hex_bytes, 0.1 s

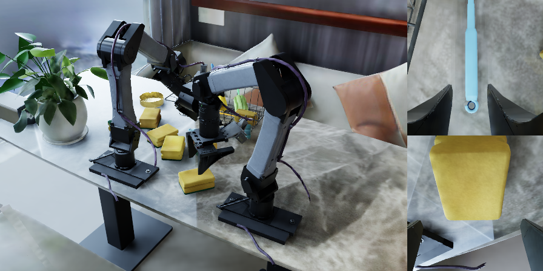R -20 672 958, 0 100 0, 32 0 -95, 87. L -28 681 1264, 74 65 -18, -21 -2 -98, 31. Camera 757, 0 52 85, 100 0 0

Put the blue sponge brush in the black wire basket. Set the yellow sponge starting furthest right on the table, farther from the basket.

7E27F987F8147F57ED00F7AF80085B800800800A6B
